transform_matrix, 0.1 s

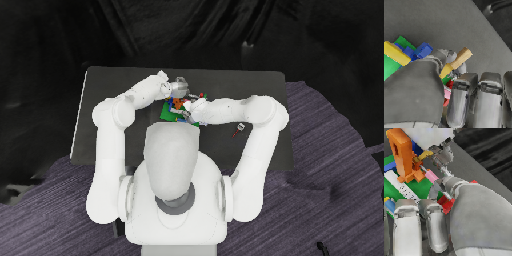R 478 -59 112, 82 40 -41, 49 -13 86, 0, tips -31 -95 187, -32 -99 188, -17 -77 100, 3 -78 93, 23 -84 83. L 575 -16 103, 71 -16 -69, -21 -98 1, 12, tips -41 84 194, -40 105 194, -20 75 101, 1 77 96, 18 80 85. Camera -9 -42 1240, 30 -2 -95, -2 -100 1
right matrix: -0.287 0.492 0.822 0.478 0.909 -0.130 0.395 -0.059 0.301 0.861 -0.410 0.112; gripper: 0.000; thumb: -0.031 -0.095 0.187; index: -0.032 -0.099 0.188; middle: -0.017 -0.077 0.100; ring: 0.003 -0.078 0.093; little: 0.023 -0.084 0.083
left matrix: 0.677 -0.210 0.706 0.575 -0.136 -0.978 -0.160 -0.016 0.724 0.013 -0.690 0.103; gripper: 0.012; thumb: -0.041 0.084 0.194; index: -0.040 0.105 0.194; middle: -0.020 0.075 0.101; ring: 0.001 0.077 0.096; little: 0.018 0.080 0.085

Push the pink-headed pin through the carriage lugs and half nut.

right matrix: -0.310 0.562 0.767 0.484 0.881 -0.134 0.454 -0.063 0.358 0.816 -0.453 0.125
left matrix: 0.676 -0.210 0.706 0.575 -0.135 -0.978 -0.162 -0.016 0.724 0.014 -0.690 0.103; gripper: 0.000
